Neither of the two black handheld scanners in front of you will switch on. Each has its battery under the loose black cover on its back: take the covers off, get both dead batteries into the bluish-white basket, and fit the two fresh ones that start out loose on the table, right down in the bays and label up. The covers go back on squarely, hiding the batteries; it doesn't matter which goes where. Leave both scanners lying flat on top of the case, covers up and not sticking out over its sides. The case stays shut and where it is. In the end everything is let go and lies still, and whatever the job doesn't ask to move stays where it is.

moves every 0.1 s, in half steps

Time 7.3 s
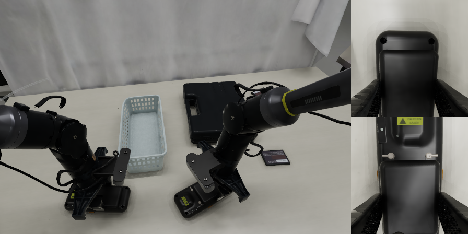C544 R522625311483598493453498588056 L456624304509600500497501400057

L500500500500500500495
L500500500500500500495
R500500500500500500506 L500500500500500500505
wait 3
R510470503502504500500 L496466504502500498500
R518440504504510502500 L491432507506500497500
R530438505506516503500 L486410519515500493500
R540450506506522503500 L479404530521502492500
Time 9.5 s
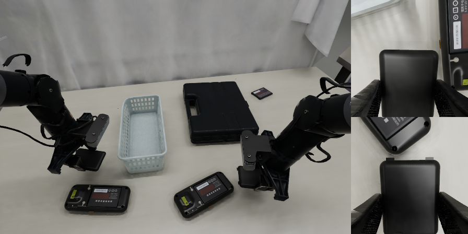C544 R550619314482598510516493598056 L441616325511599505482507402057

R558524507496546502500 L464534541491514505500
R554530507492542501500 L464532539491512505500
R538522504494530501500 L473520528496510504500
R528524503494522499500 L478520522496506504500
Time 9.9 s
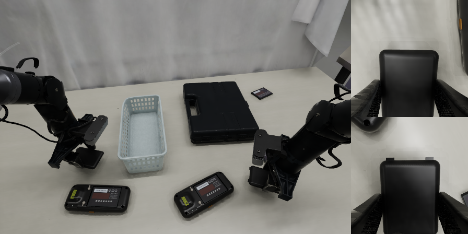C544 R558622315483598510535496594056 L437622331510600501477503403057

R522524502496518500500 L482520518498506502500
R520526502496516500500 L482522518
R516524500496514502500 L484518517
R510520499498510502500 L489514515
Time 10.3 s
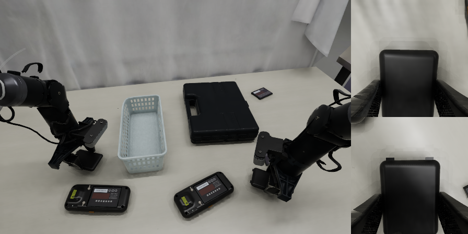C544 R560626316484598509542498591056 L435626332509600498474500403057

R506518499498506500500 L493510513502502502500
R504518498 L495510512
R504518498 L495510512
R504518498 L495512512
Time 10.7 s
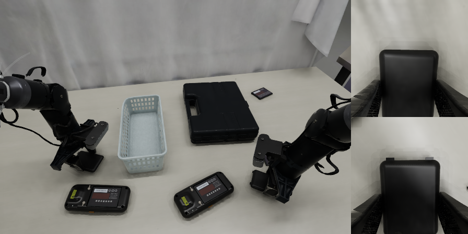C544 R560629316484598509544499590056 L435629332509600498474500403057

R502512498 L495506510
R502508498 L495500510
R502504496 L495496508
R502502496 L495496508
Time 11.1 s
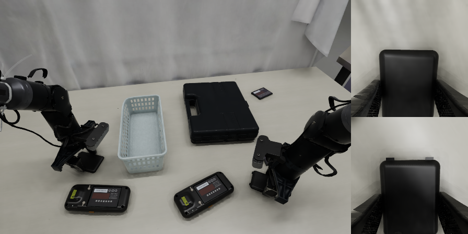C544 R560630316484598509543499590056 L435630333509600498474500403057

R502502496 L495496508
L495496506
L495498506
L495498506
L498498504
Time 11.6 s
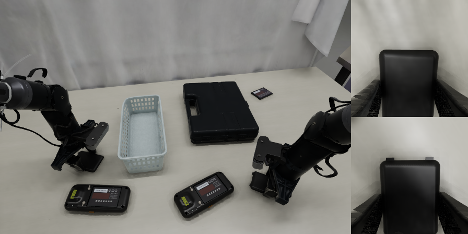C544 R561630315484598509544499590056 L434629333509600498474501403057

hold
hold
hold
R500500500500500500523 L500500500500500500522
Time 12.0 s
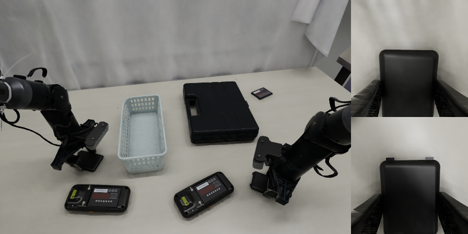C544 R561630315484598509544499590061 L434629333508600498474501404061

R500500500500500500523 L500500500500500500522
R500500500500500500513 L500500500500500500513
hold
hold
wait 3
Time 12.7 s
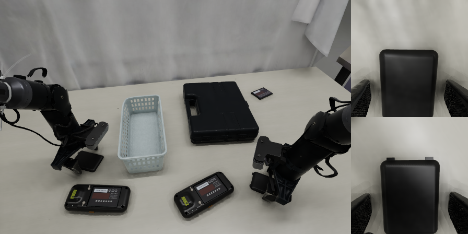C544 R561630315484598509544499590078 L434629333508600498474501404078

R501468506502502500521 L506470497502500500522
R505436513504504500521 L513440493504500500522
R515414552516514504511 L544416482516498500510
R524408585526518504500 L573408469526494498500
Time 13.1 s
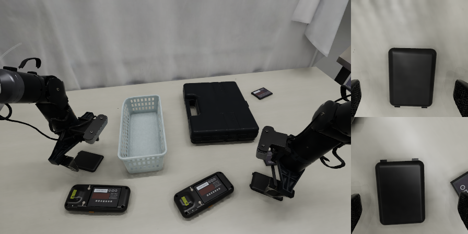C544 R561624318484598512546496589099 L435623334508600503474505404099

R532408609531522507500 L598410457533492493500
R531408617533522507500 L605416456537492489500
R526418605527520509500 L590430464533492487500
R522428590523516508500 L575444471528492485500
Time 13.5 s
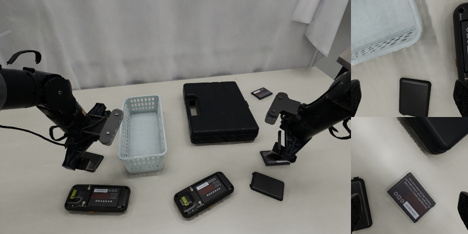C544 R568609338484593533557481580099 L453607327512596524477526406099

R515442572517512508500 L559458475521492486500
R512454561513510507500 L554464477520492484500
R513458557511510509500 L554468477518492484500
R512464559511510509500 L556472477516492481500
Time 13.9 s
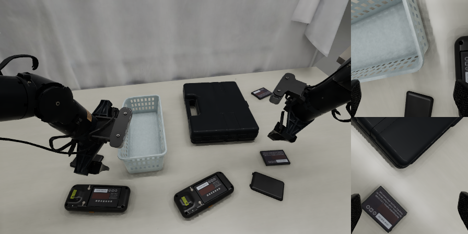C544 R571603349483589542562477575099 L462602324518592535483538409099

R512466561511510511500 L559476475514490479500
R512472563509510511500 L561484474512488475500
R514476564507510513500 L561488474511486473500
R514482564507510513500 L561498476507484473500
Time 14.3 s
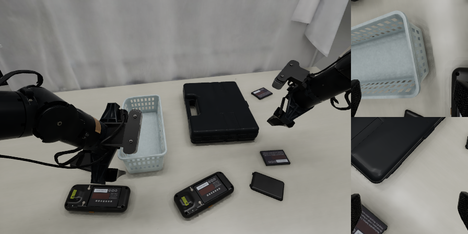C544 R573600359482586547568476570099 L471600320527587542494545411099

R514486564505510515500 L561506476503484472500
R512492565504508516500 L561512476501484470500
R512496565504508516500 L561518476499482470500
R512500563504508518500 L561522476495482469500
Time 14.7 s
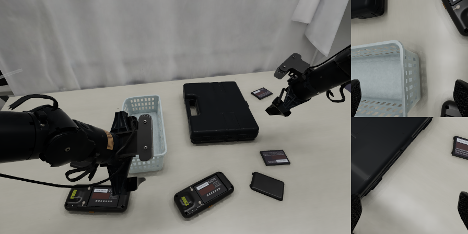C544 R576601369478584550573481565099 L481602317535582546509546412099

R512504561504508518500 L559522473491484467500
R512506561504508518500 L559522473489484467500
R510508561504508518500 L559522473487484465500
R510506561504506516500 L559522473485482464500
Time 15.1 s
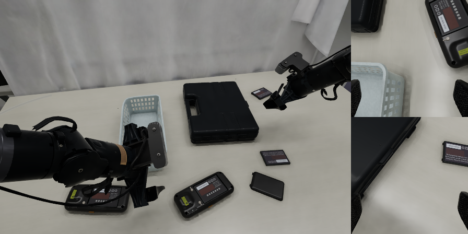C544 R579605379473581553579487560099 L490605313545577545522540411099

R510506561504506516500 L559522473483482464500
R510506561506506517500 L557524475481484466500
R510506561506506519500 L557526475479486466500
R510504561508506517500 L555528475479488468500
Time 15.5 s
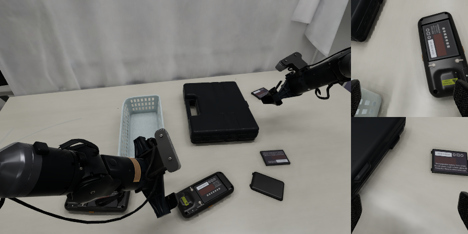C544 R582609389469577556582493556099 L499609310553572544537527411099

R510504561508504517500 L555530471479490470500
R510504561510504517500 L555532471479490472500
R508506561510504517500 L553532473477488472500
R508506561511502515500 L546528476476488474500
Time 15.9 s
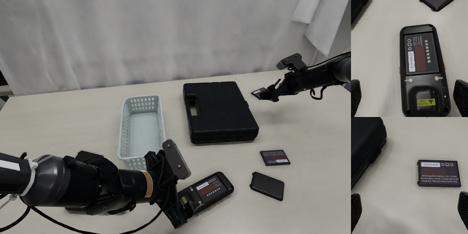C544 R584612397465572560585497553099 L506614306560570540543514411099

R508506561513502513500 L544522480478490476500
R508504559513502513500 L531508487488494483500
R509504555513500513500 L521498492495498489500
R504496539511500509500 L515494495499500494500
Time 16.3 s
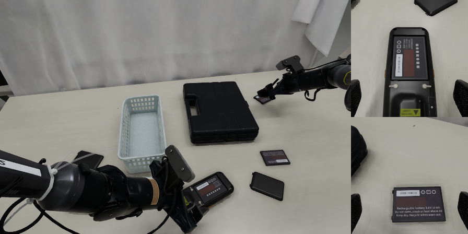C544 R587618408462566565586500550099 L511618304564568537548502413099

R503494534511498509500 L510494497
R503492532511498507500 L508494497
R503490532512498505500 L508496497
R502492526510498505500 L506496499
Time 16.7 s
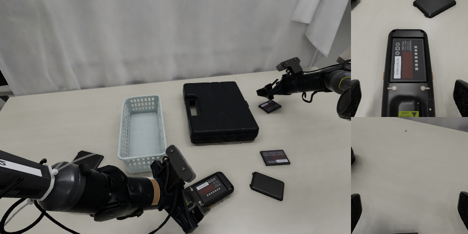C544 R588620412461562568587501549099 L511617304564567537548501412099

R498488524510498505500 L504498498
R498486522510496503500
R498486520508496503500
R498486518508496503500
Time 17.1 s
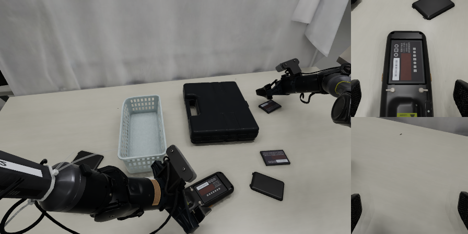C544 R589622416460559570587500549099 L512617304565567537548501412099

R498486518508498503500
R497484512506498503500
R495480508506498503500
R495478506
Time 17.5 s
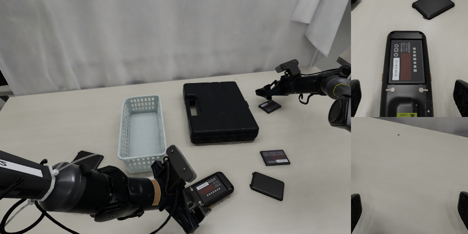C544 R589623417460558571587500549099 L512617304565567537548501412099

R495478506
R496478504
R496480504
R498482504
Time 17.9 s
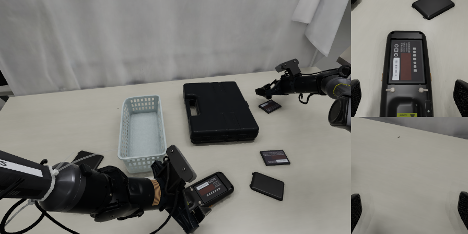C544 R589622417460557571587500549099 L512617304565567537548501412099

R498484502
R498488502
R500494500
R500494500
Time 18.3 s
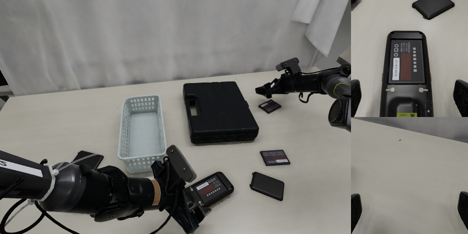C544 R588621417459557571587500550099 L512617304565567537548501412099

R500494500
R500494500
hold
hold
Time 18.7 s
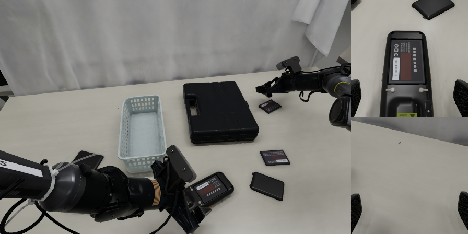C544 R589620417459556572587499550099 L512617304565567537548501412099

hold
R500504500
R500504500
R500504500
R500504500
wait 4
R496500496490504503481 L504512502500500500489
R495496489481510506481 L508526505500500500489
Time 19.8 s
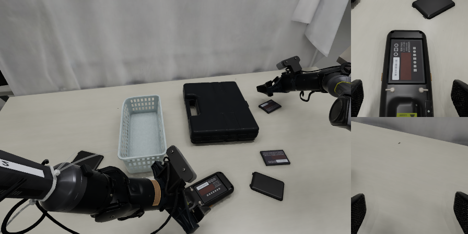C544 R589620417459558571587502549086 L512618304565567536549500413091

R494494483471518509490 L509538507500500500494
R494492479465524509500 L509542507
R490490477463528509500 L508538505
R488492475461530508500 L506532505
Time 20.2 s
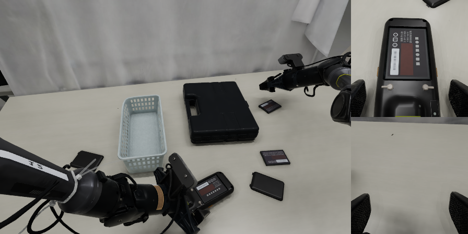C544 R590618414466568565593514534081 L513626304564567536549500413088

R490496475461532506500 L504518502
R493496473463534507500 L504506502
R494494475466538503500 L504498502
R496488478470540501500 L502496502
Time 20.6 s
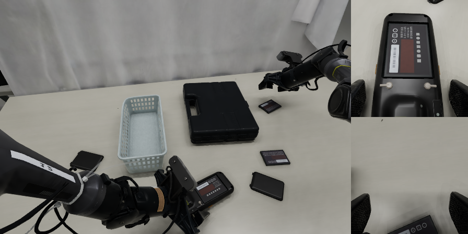C544 R589618410473578556596523515081 L513627305565567536549500413088

R496488480472542497500
R496492478474542498500
R496494476476544496500
R496494476476544494500
